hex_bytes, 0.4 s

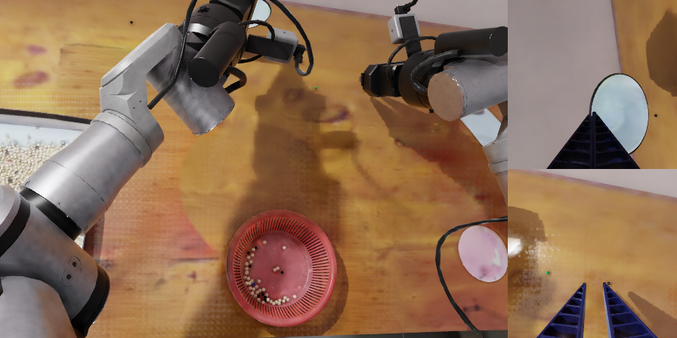R 358 633 428, -13 80 58, 97 -2 25, 23. L 98 532 491, 39 40 83, -12 92 -38, 2. Camera 699, 19 93 33, 98 -20 0

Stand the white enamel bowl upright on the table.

75A9298F773B5979AFC536CF94F9B46ED634C97FFF
